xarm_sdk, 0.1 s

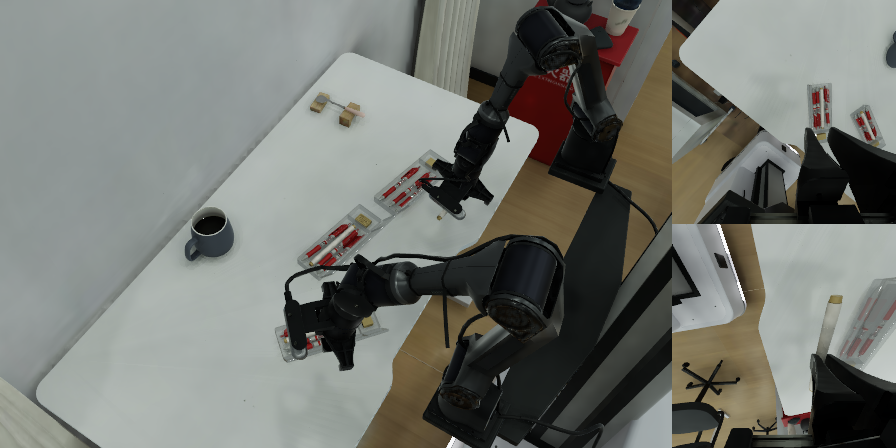R 197 -165 80, 10 -21 -97, 98 -13 13, 11. L 233 338 217, 25 3 -97, 67 -72 15, 24. Camera -26 742 1232, 30 -50 -82, -86 -51 0
right.set_servo_cartesian([196.7, -165.5, 79.6, 172.6, 11.3, 81.0])
right.set_gripper_position(94)
left.set_servo_cartesian([232.7, 337.6, 217.3, 171.1, -11.7, 44.7])
left.set_gripper_position(205)

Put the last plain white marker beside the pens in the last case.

right.set_servo_cartesian([219.6, -172.4, 112.7, 176.8, 11.6, 80.7])
right.set_gripper_position(0)
left.set_servo_cartesian([232.7, 337.6, 217.4, 171.2, -11.7, 44.7])
left.set_gripper_position(208)
